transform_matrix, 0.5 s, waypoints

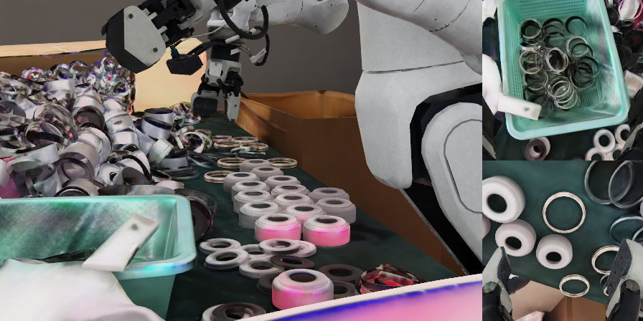R 279 -215 127, 16 9 -98, 47 -89 -1, 96. L 461 357 282, 80 -20 -57, -23 -97 2, 120. Camera 472 1114 317, -18 -96 -20, -98 18 0
right matrix: 0.871 0.465 0.160 0.279 0.456 -0.885 0.093 -0.215 0.185 -0.008 -0.983 0.127; gripper: 0.096
left matrix: 0.563 -0.226 0.795 0.461 -0.115 -0.974 -0.195 0.357 0.819 0.018 -0.574 0.282; gripper: 0.120

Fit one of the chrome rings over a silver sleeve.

right matrix: 0.938 0.346 0.001 0.271 0.346 -0.938 0.002 -0.220 0.002 -0.002 -1.000 0.046; gripper: 0.080
